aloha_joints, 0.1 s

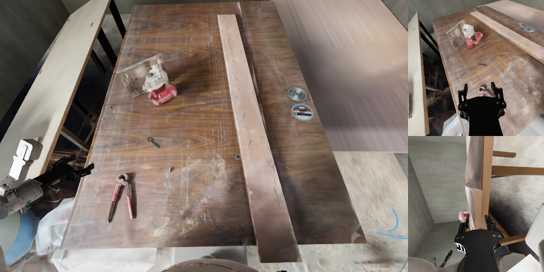R joints -78 17 -12 -93 110 -15 69, 31 -259 42, 98 -6 -18, -18 -4 -98, 47. L joints 30 47 -56 -118 -24 54 -60, 362 427 280, 74 -29 -60, -39 -92 -3, 71. Camera 148 0 854, 48 3 -88, 1 -100 -2
[0.526, 0.813, -0.971, -2.052, -0.424, 0.942, -1.049, 1.00, -1.369, 0.300, -0.209, -1.631, 1.914, -0.257, 1.205, 0.67]

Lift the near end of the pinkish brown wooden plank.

[0.526, 0.813, -0.971, -2.052, -0.424, 0.942, -1.049, 1.00, -1.360, 0.305, -0.204, -1.627, 1.944, -0.221, 1.202, 0.66]
